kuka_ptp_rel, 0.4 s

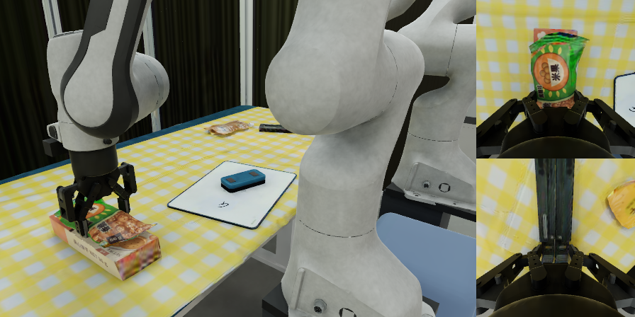R joints -78 31 42 -134 -45 150 -76, 425 -499 17, -1 0 -100, 53 -85 -1, 58. L joints -4 7 25 -155 -9 161 -20, 373 411 57, 0 0 -100, 9 -100 0, 75. Camera -184 667 412, 61 -69 -38, -75 -66 0

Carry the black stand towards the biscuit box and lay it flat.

R: GRIP(17.3)
L: PTP_REL {A1 -0.15, A2 -2.65, A3 0.99, A4 -0.25, A5 3.76, A6 -2.03, A7 -2.70}
L: GRIP(85.0)
